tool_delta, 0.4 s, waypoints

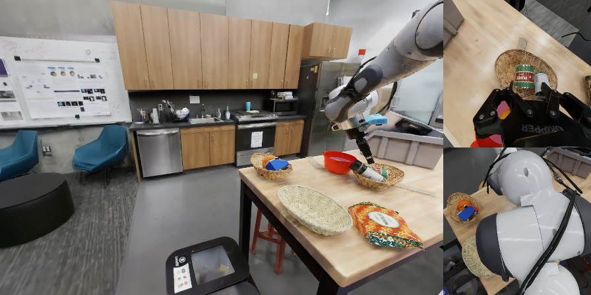R 643 310 714, 43 86 -29, -51 -3 -86, 75. Camera 414, 0 33 94, 100 1 0

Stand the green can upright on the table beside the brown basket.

R498496565489499495501
